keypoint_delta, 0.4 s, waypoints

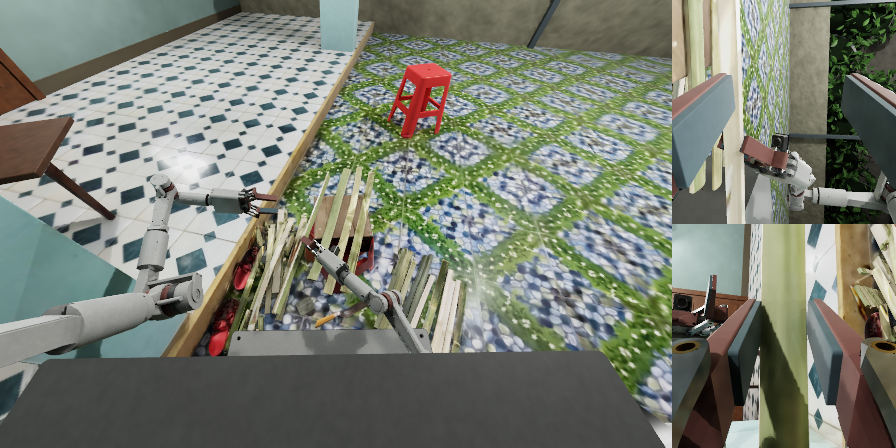R -87 642 420, -64 25 73, 31 95 -6, 25. L -193 566 518, 99 13 3, 13 -99 -4, 59. Base. Camera 1094, 1 79 62, 100 -2 0

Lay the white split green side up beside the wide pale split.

R496485521517554497516517497 L500501500500493500500503500 B500500499
